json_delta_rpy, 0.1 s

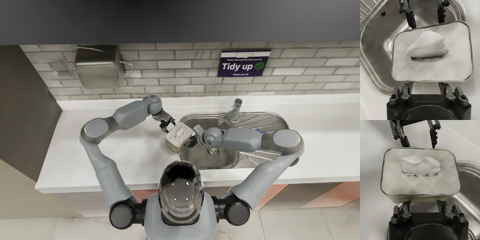R 466 -68 88, 39 39 -83, 74 -67 4, 57. L 551 28 105, 6 -35 -94, -73 63 -28, 57. Camera -193 17 1281, 57 -3 -82, -4 -100 1

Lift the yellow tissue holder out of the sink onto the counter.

{"right": {"position": {"x": 0.2, "y": 14.7, "z": 0.1}, "rotation": {"roll": -0.4, "pitch": -0.2, "yaw": -1.7}}, "left": {"position": {"x": 2.7, "y": 12.2, "z": -1.4}, "rotation": {"roll": -0.2, "pitch": -0.1, "yaw": -1.6}}}
